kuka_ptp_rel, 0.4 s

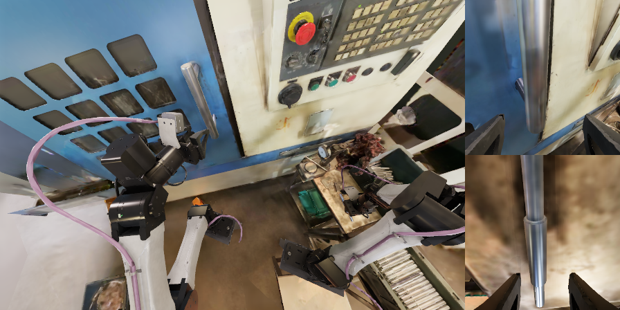R joints -30 138 63 -19 7 -57, 263 -388 26, -14 -7 -99, 46 -89 0, 35. L joints 24 37 62 -46 27 2, 229 231 551, 95 -6 -32, -2 -99 13, 59. Camera 55 -6 890, 35 29 -89, 33 -93 -17

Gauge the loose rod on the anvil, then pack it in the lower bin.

R: PTP_REL {A1 0.01, A2 0.11, A3 -0.04, A4 0.09, A5 0.00, A6 0.01}
R: GRIP(35.7)
L: GRIP(60.3)
